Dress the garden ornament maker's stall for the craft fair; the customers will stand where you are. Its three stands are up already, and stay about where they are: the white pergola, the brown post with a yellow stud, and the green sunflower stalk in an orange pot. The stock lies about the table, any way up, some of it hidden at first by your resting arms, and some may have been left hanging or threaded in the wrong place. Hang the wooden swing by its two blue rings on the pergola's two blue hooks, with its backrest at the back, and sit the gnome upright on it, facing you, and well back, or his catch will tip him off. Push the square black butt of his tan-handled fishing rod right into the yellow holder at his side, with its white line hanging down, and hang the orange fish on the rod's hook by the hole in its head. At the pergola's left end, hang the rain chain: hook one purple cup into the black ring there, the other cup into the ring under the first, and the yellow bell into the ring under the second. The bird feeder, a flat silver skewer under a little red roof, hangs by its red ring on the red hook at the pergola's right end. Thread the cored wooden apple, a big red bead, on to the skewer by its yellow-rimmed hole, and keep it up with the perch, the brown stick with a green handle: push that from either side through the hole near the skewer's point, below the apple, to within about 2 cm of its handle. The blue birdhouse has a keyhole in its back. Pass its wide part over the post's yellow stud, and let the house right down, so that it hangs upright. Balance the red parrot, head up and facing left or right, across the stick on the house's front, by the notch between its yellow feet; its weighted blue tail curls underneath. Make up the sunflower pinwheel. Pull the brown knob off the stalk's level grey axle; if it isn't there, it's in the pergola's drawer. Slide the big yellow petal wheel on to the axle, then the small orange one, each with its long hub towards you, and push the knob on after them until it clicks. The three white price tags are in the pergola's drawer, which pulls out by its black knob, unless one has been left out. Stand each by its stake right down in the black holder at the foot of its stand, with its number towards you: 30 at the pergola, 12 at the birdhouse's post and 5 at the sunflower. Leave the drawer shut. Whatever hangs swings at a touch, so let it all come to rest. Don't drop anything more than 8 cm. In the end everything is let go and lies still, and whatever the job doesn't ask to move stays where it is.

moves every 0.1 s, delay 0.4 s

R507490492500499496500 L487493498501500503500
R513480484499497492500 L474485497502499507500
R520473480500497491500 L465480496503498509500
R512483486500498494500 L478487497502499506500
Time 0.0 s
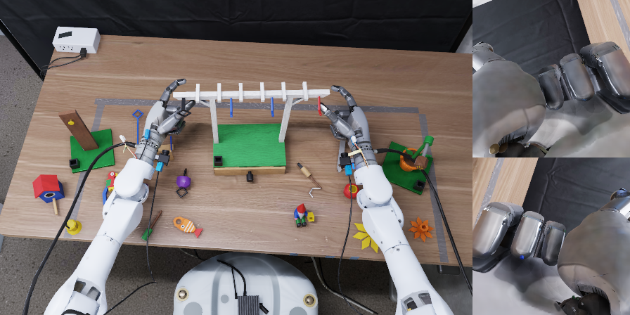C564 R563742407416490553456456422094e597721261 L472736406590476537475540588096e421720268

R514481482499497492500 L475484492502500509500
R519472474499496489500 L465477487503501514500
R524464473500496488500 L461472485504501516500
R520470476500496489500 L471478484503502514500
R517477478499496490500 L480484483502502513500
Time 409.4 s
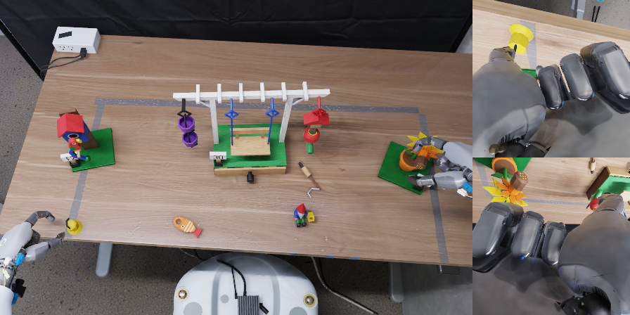C564 R604716346449585515465495407065e615708221 L383772326545580539434500575043e423713204

L505509503
L504508502
L503507502
L504506502
L504506502
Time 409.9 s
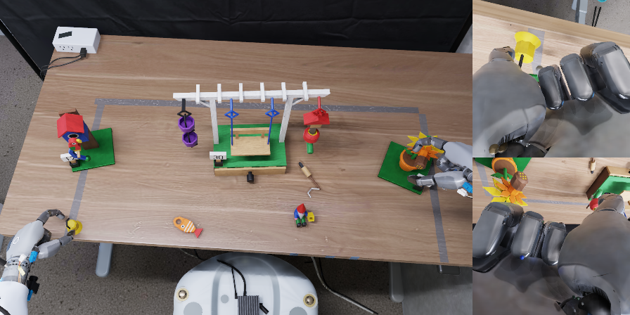C564 R604716346449585515465495407065e615708221 L387776329546580540434500575043e426715205

L504506502
L502505501
L501503500
hold
hold
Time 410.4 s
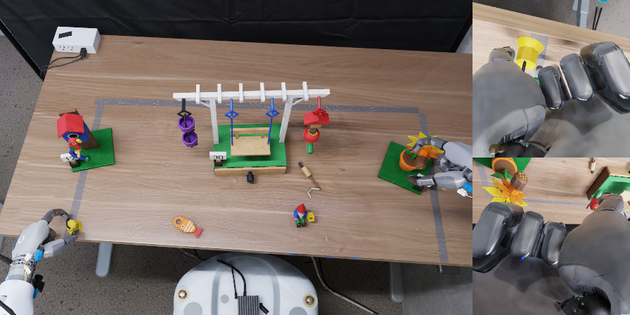C564 R604716346449585515465495407065e615708221 L389779330546580540434500575043e427716206

hold
L500501499500500500460
L500501500500500500460
L500501500500500500479
L500501500500500500479
L500501499500500500479
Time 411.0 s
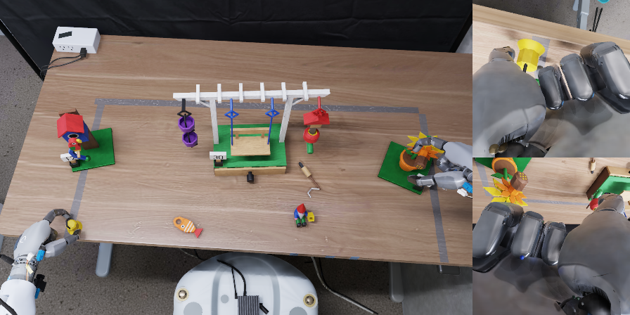C564 R605716346449585515465495407066e615708221 L389779330546579540434500575023e427717207

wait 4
L505480502
L510460505
L520458513501503501490
L526472517501505501490
L530482519501506500490
L531484520501506500490
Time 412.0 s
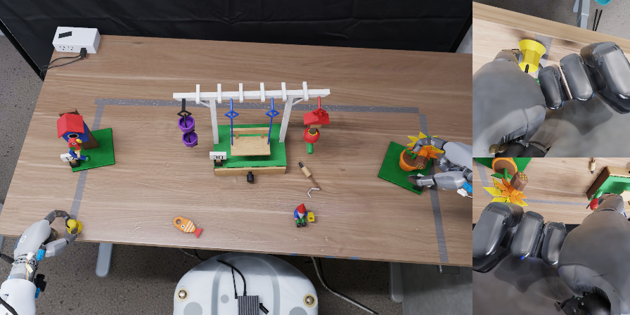C564 R605716346449585515465495407066e615708221 L391773330546580539433502575023e428716206

L532483522501505500490
L533483523502505500490
L534485523502505500490
L534488522501505500490
L534488523501506500490
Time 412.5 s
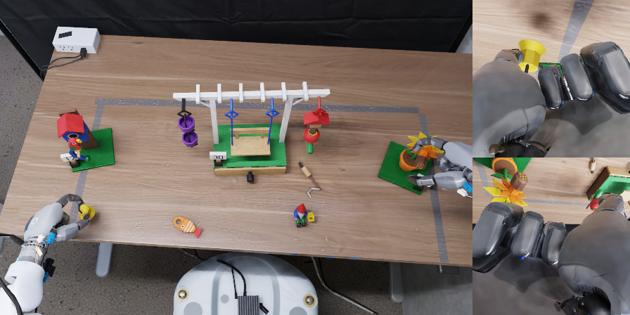C564 R605716346449585515465495407066e615708221 L404765338548580535440502580023e429717206

L534489524502506500490
L534491524502506500490
L535492523501506499490
L535493523501505499490
L534494524502505500490
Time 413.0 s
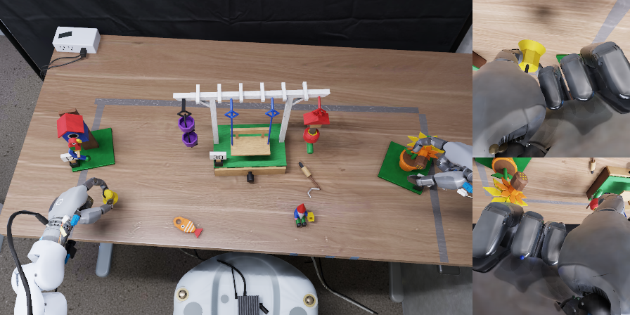C564 R605716346449585515465495407066e615708221 L420761347551580532446501584023e431720210

L535495523502506500490e495505517
L535497523501506500490e495505519
L533500522501506500490
L534501522501506499490
L533503523501505500490
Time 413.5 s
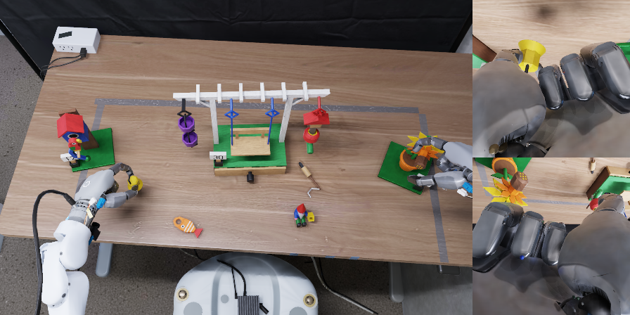C564 R605716346449585515465495407066e615708221 L436760356554579528454501589023e432723218

L533504523501505500490
L531504521501505499490
L520501515501503500490
L516500512501503500490
L515500511
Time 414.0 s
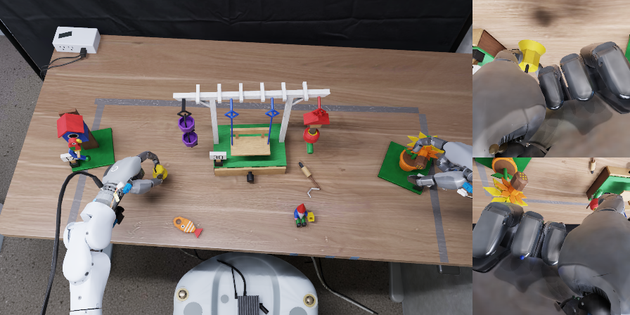C564 R605716346449585515465495407066e615708221 L450763364556580523461501592023e432726226

L515501511501502500490
L513500510
L511499508501502500490
L509499507e496500507
L507498506
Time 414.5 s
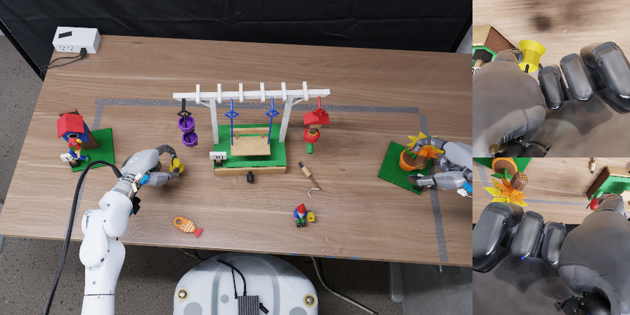C564 R605716346449585515465495407066e615708221 L461766370557579520466501594023e433728233

L506499505501501500490
L506499506
L506499506500502500490
L504498504
L501497503
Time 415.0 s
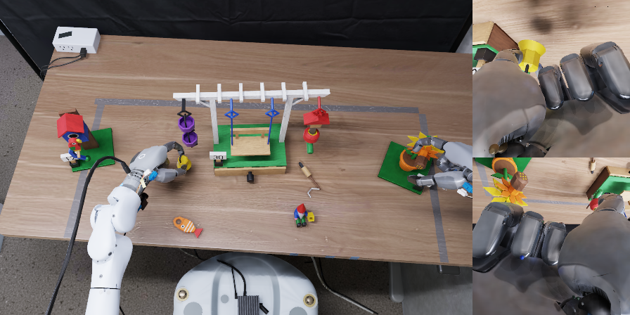C564 R605716346449585515465495407066e615708221 L465766373558579519468500595023e433728236

L500497501
L500497501
L500497501
L500497501
L500497501
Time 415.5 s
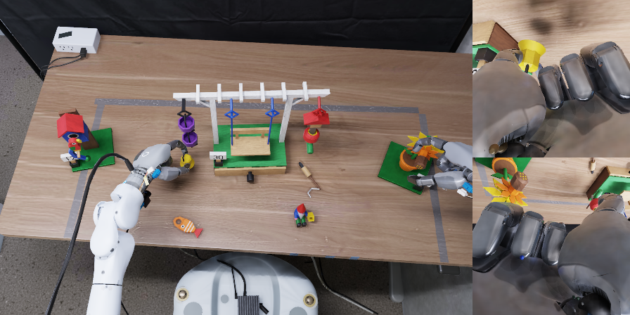C564 R605716346449585515465495407066e615708221 L467767374558579518469501595023e433728238

L500497501
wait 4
L501500503500499500490
L503501505
L505501507501499500490
L505501507
L504502506500498500490
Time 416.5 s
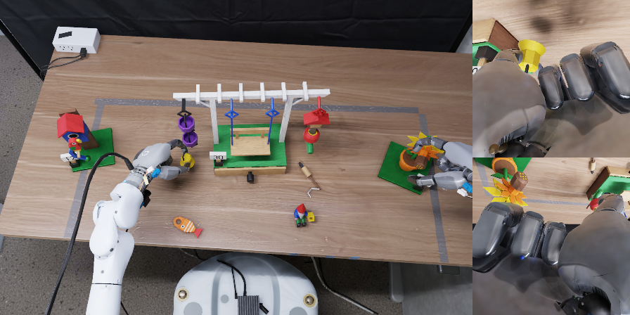C564 R605716346449585515465495407066e615708221 L467766374558579519469500595023e433728238

L504501507
L506501507
L505501507500499500490
L504502506
L504503506
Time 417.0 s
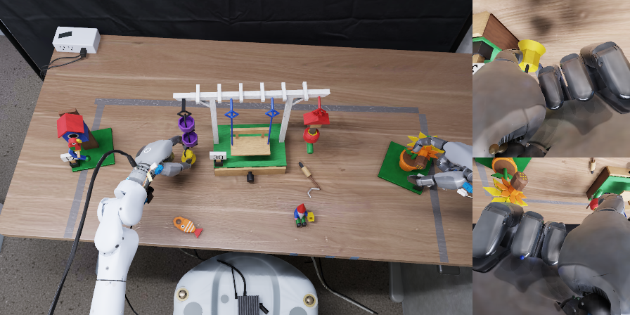C564 R605716346449585515465495407066e615708221 L468766377557580520467499594023e435729240

L504504506
L504504506
L503505504
L502505502
L501506500
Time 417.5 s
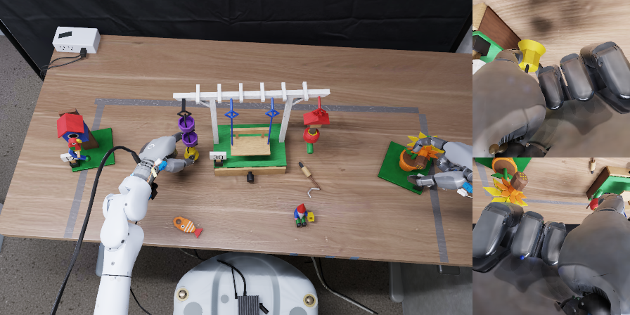C564 R605716346449585515465495407066e615708221 L470767380557580521466499594023e436729242

L502505499
L501506499
L502506499
L501507499
L502506499
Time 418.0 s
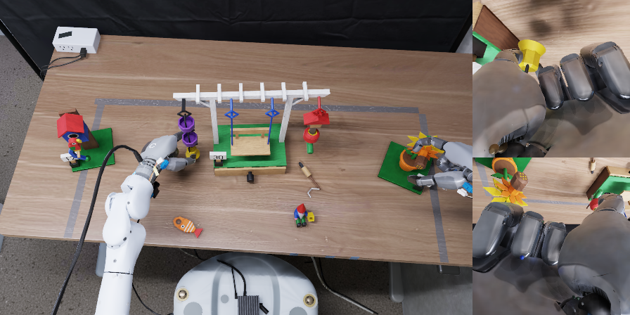C564 R605716346449585515465495407066e615708221 L470768382557580521466499594023e437729244

L501506499
L501507499
L500500500
L500500500500500500490
hold
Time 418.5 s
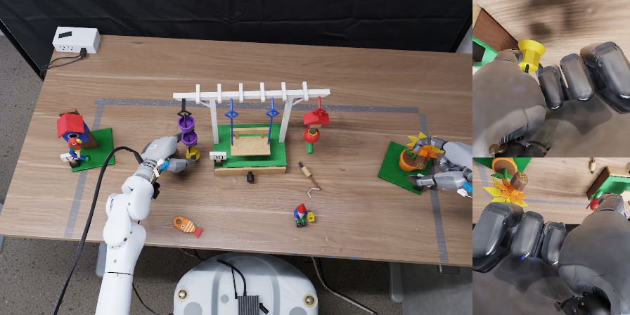C564 R605716346449585515465495407066e615708221 L470770382557579522466498594023e437729244

hold
L500503499
L500502499
hold
hold
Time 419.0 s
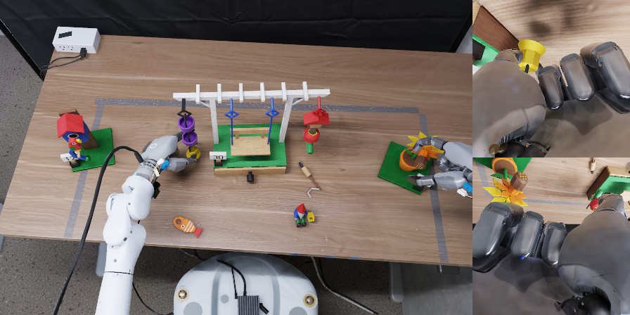C564 R605716346449585515465495407066e615708221 L471769382557579522466498594023e437729244

L500501499500500500514
L500501500500500500514
L500501500500500500514
hold
hold
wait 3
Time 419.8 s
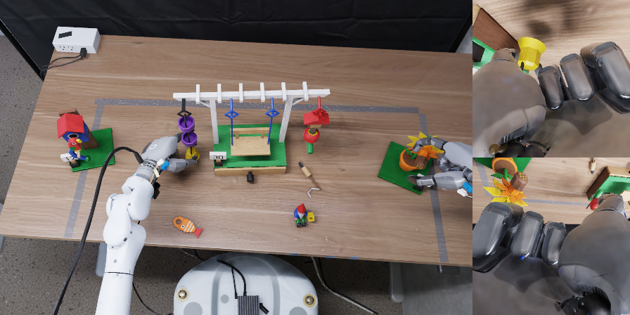C564 R605716346449585515465495407066e615708221 L470770382557579522466498594033e437729244

hold
hold
hold
hold
hold
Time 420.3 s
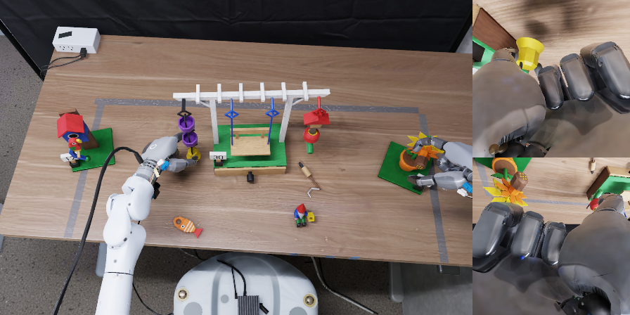C564 R605716346449585515465495407066e615708221 L470770382557579522466498594033e436729243

L493478497
L486456493
L475458488502501502500
L470476482502502503500
L467491476500503504500
L478495484500502503500
L484492481502505505500
L489487473502509507500
L485487473502509508500
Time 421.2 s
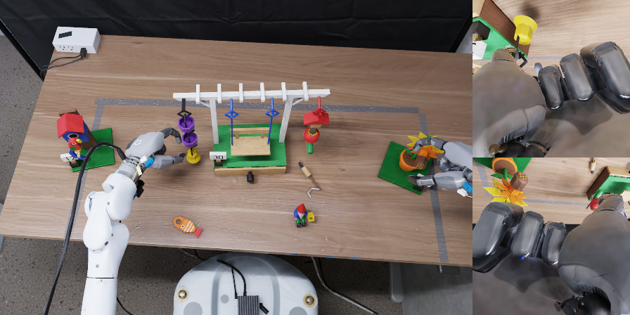C564 R605716346449585515465495407066e615708221 L461756376556580521470496595033e430727239

L496487474502511510500
L508487472502514511500
L520488472503516512500e476485490
L524492474502516512500e477486494
L530496475502517512500
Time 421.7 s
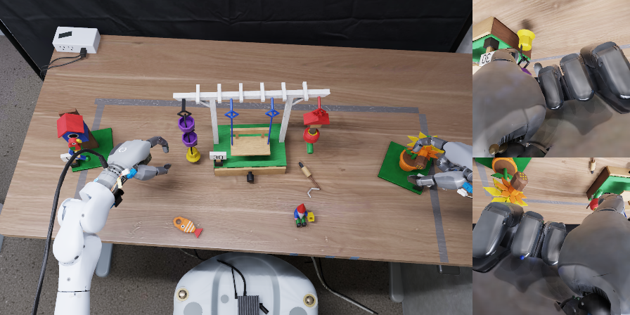C564 R605716346449585515465495407066e615708221 L455750365549585517483490598033e421723232

L532499476502517512500
L522500485501511508500
L522501486501510508500
L527502484502513510500
L524500487502511507500
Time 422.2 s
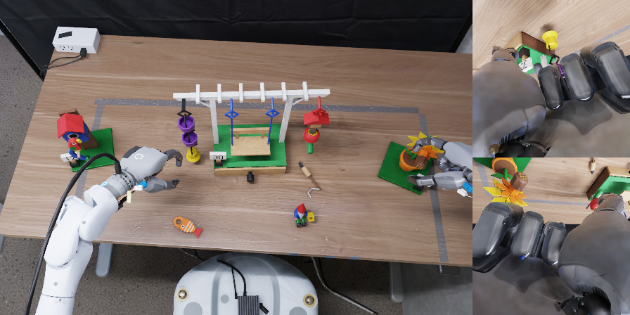C564 R605716346449585515465495407066e615708221 L466746353535593510513484598033e412718230

L524501488502510508500
L528504486503512511500
L526501488502510507500
L526502488503511508500
L529504488505513511500
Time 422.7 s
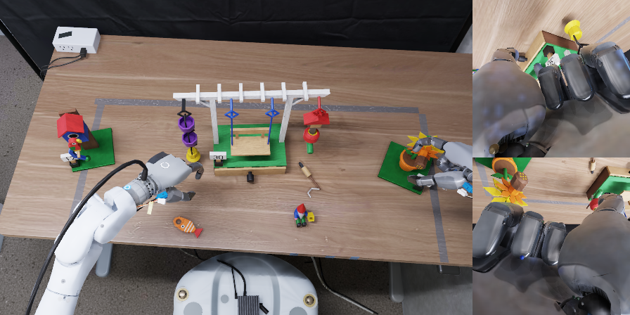C564 R605716346449585515465495407066e615708221 L476748346523597508531485594033e409716233

L525501489503510507500
L525502491504510507500
L529505491506512511500
L539504487507515512500
L540503489508515511500
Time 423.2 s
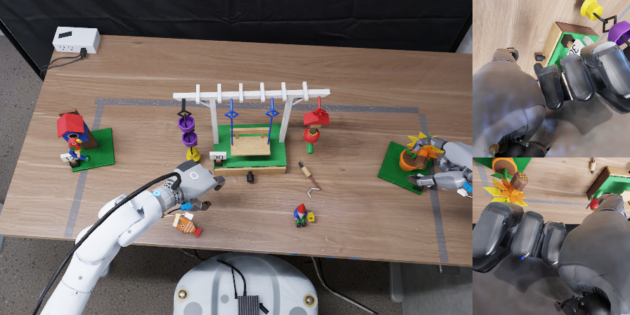C564 R605716346449585515465495407066e615708221 L489750340511599510550486585033e409716239

L540502491509515511500
L541502492510515511500
L543500493511515510500
L542500493511515509500
L542501493511515508500e516506525
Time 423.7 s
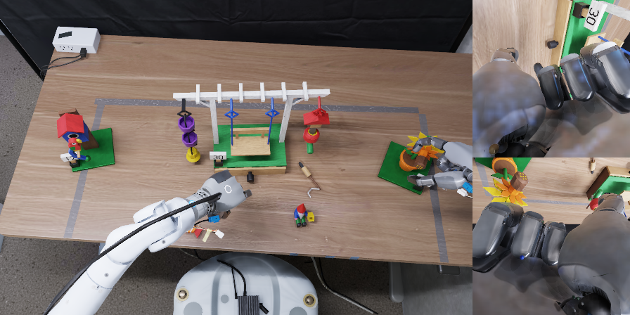C564 R605716346449585515465495407066e615708221 L503753336494597523570488570033e412719247

L542502494511514508500
L541503494511514509500
L542503493511515508500
L540505492511515508500
L538507491511515508500
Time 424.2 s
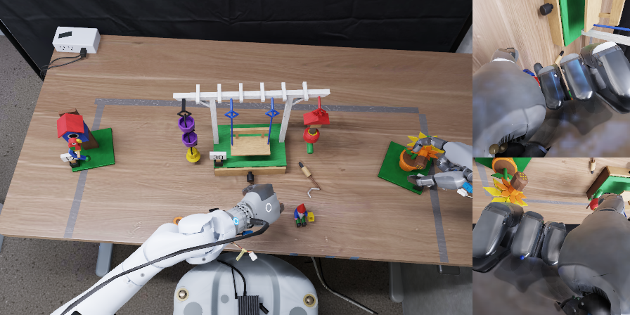C564 R605716346449585515465495407066e615708221 L519755333486589543585488551033e419722257

L525504493506510505500
L521505493505508504500
L519506496507508505500
L521508492506510505500
L513504495504506503500
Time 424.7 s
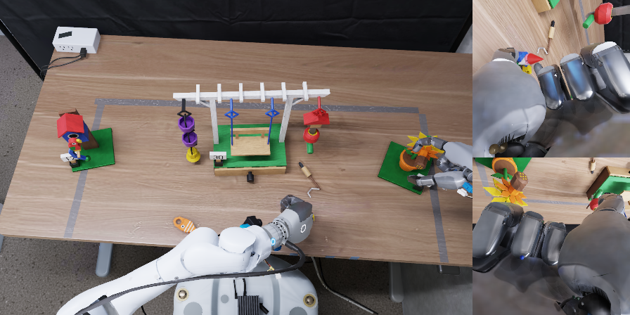C564 R605716346449585515465495407066e615708221 L538758329488577563596493527033e429724266

L507505501503503502500
L505507504502503502500
L505508505501503502500
L504506505502502502500
L503506504
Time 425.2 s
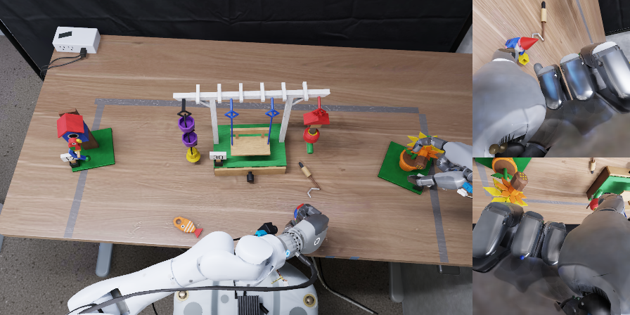C564 R605716346449585515465495407066e615708221 L545760328491570571599497516033e432724269

L504506503501502501500
L504506504501502501500
L503504504501502501500
L502502502
hold
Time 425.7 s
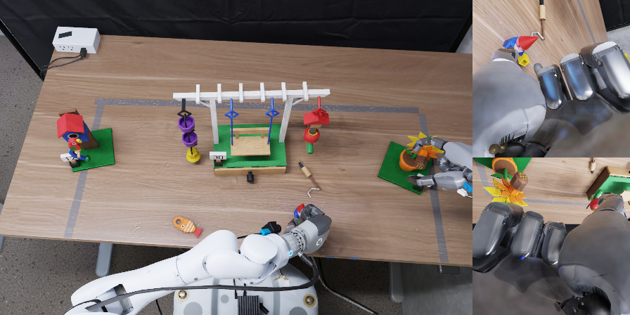C564 R605716346449585515465495407066e615708221 L547764329491568573599500512033e433724271

hold
hold
hold
L499507507501500500500
L498512513502500499500
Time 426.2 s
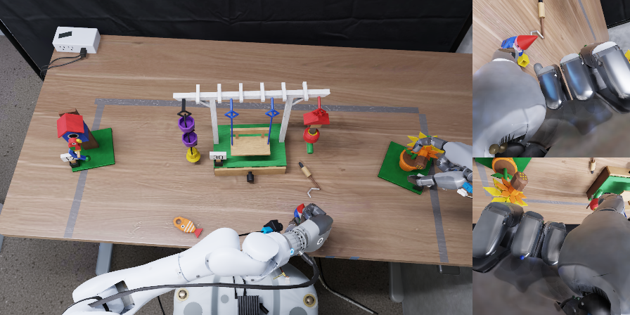C564 R605716346449585515465495407066e615708221 L548765330492567574599500510033e434723273

L496512512
L495511510
L497509510
L496509510
L497507508
L497506507
L498505506
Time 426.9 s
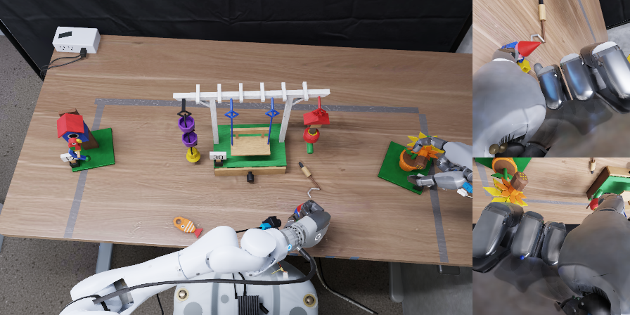C564 R605716346449585515465495407066e615708221 L548769335493566575599499510033e433723274

L498505506
L498504505
L498504505
L499502504
L499501502
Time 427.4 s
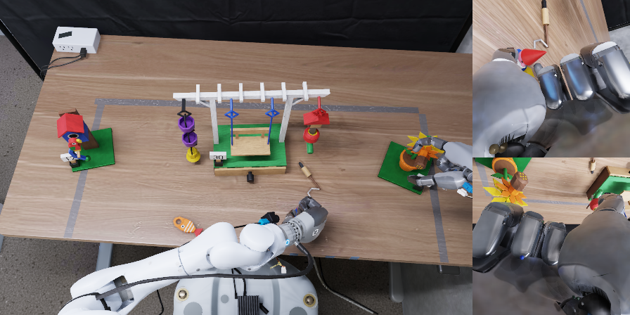C564 R605716346449585515465495407066e615708221 L547773339493566575599499510033e433722275

hold
hold
hold
L500500501500500500466
L500500500500500500466
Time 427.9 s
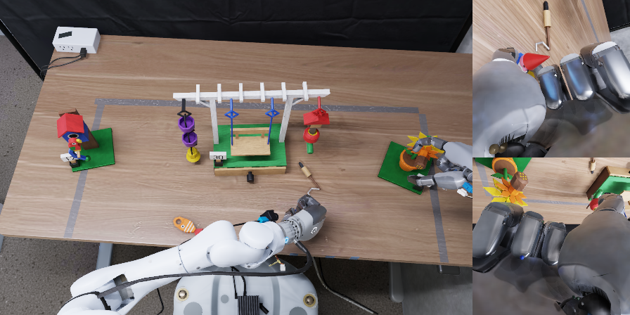C564 R605716346449585515465495407066e615708221 L547774340493566575599499510033e433722275

L500500500500500500483
L500500500500500500484
L500500500500500500484
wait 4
L496480499
L491459499
L478451505501501499490
L464456509502502499490
L458470516
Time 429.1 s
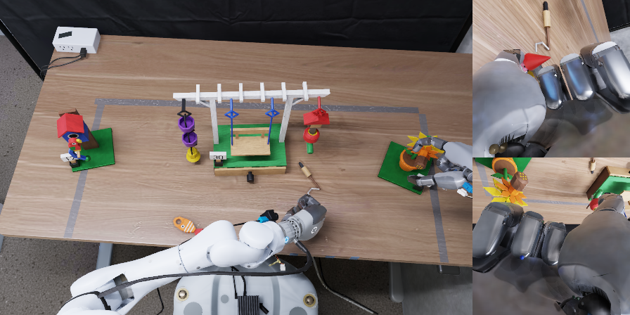C564 R605716346449585515465495407066e615708221 L546773339492567574599500510019e431721276

L464476520501501501490
L470480521
L472480526501501500490
L474481528
L474483530501500501490
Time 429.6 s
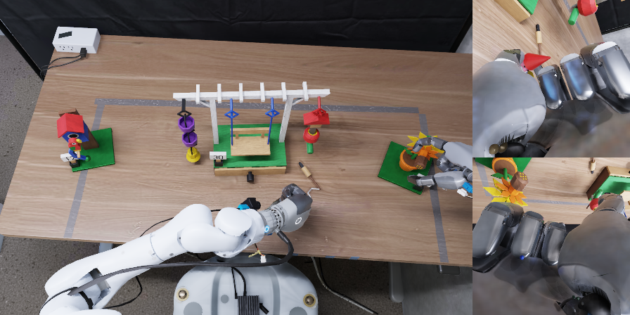C564 R605716346449585515465495407066e615708221 L534756341495567574600499507019e422716278

L475484532e486479514
L477485533501501500490e487479515
L478486533
L485490523
L489492517
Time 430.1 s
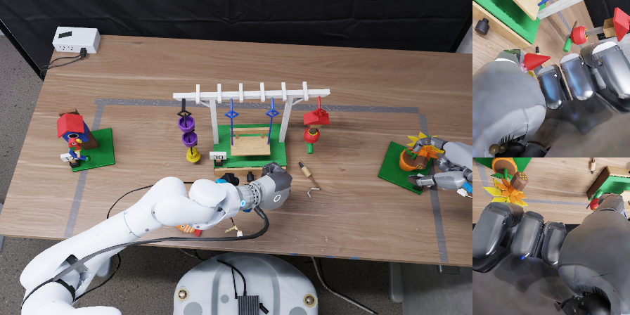C564 R605716346449585515465495407066e615708221 L522748353497568573600500505019e413708283

L491493514499501500490
L489493517
L490493516
L492495512
L494496509
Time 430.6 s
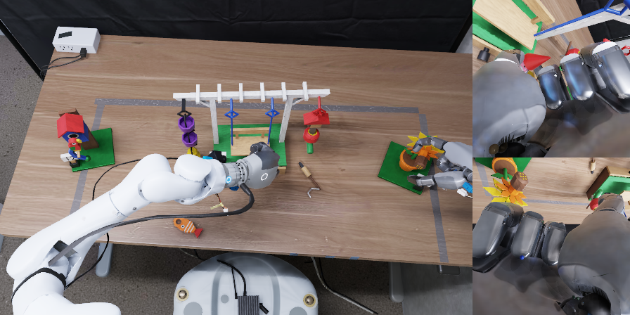C564 R605716346449585515465495407066e615708221 L516744363498568573600499503019e410702287

L494496508
L494496508
L494496509
L495496508
L496497505
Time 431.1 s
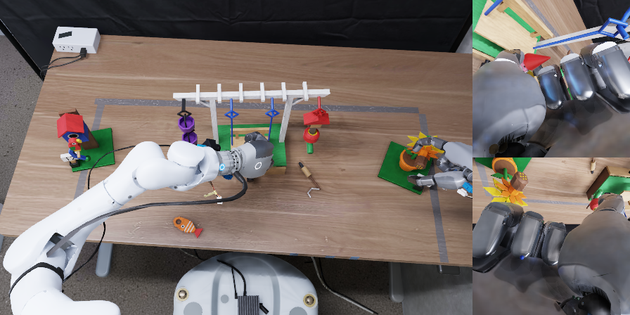C564 R605716346449585515465495407066e615708221 L513742368498568573600499503019e409699290

L498498503
L498499502
L499499502
hold
hold
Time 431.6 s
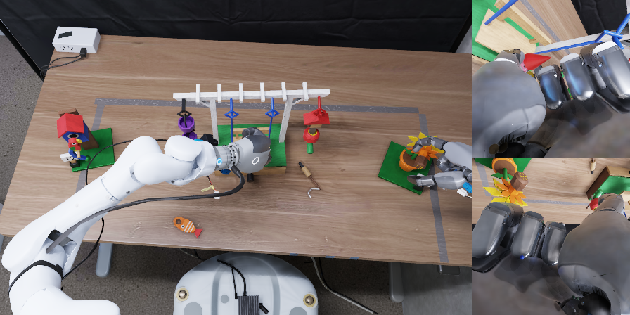C564 R605716346449585515465495407066e615708221 L512741370498568573600499503019e409698291

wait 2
L499500503
L500501506501501500490
L500502507
L501502506
L501501504
L501501505501501499490
L502501506
L500503507
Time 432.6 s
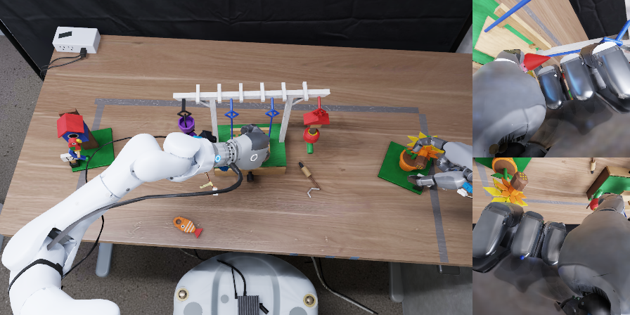C564 R605716346449585515465495407066e615708221 L511741373498567574600500503019e409698291

L500502507501500499490
L501501505
L501502504
L500504505500501500490
L501502507
